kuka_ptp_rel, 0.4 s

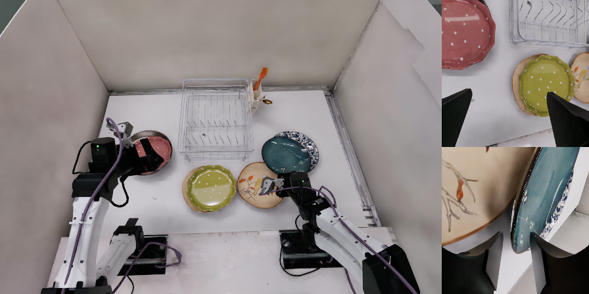R joints 21 44 7 -3 9 -72, 241 -279 54, 76 12 -64, 65 -8 76, 35. L joints -2 47 53 -45 17 -15, 236 242 234, 73 -31 -61, -7 -92 39, 90. Camera -163 12 968, 52 -1 -86, -3 -100 -1

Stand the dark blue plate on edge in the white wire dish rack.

R: PTP_REL {A1 -0.09, A2 7.08, A3 0.31, A4 2.49, A5 0.17, A6 0.09}
R: GRIP(34.2)
